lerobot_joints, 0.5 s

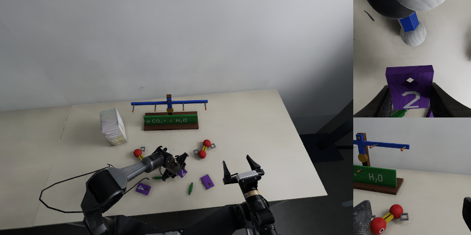R joints 7 -1 0 -5 14 0, 183 -282 214, 99 11 -13, 12 -99 7, 100. L joints -52 112 -67 -19 36 -75, 220 -41 62, 6 -30 -95, 58 -76 28, 41. Camera -87 -25 983, 56 -3 -83, -9 -100 -3
{"right_j1.pos": 7.0, "right_j2.pos": -1.0, "right_j3.pos": 0.3, "right_j4.pos": -4.6, "right_j5.pos": 14.0, "right_j6.pos": 0.3, "right_grip.pos": 100, "left_j1.pos": -52.4, "left_j2.pos": 112.0, "left_j3.pos": -66.6, "left_j4.pos": -19.2, "left_j5.pos": 35.9, "left_j6.pos": -74.9, "left_grip.pos": 41}

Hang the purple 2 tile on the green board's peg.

{"right_j1.pos": 7.0, "right_j2.pos": -1.0, "right_j3.pos": 0.3, "right_j4.pos": -4.6, "right_j5.pos": 14.0, "right_j6.pos": 0.3, "right_grip.pos": 100, "left_j1.pos": -51.8, "left_j2.pos": 110.3, "left_j3.pos": -72.2, "left_j4.pos": -6.8, "left_j5.pos": 25.7, "left_j6.pos": -72.3, "left_grip.pos": 0}
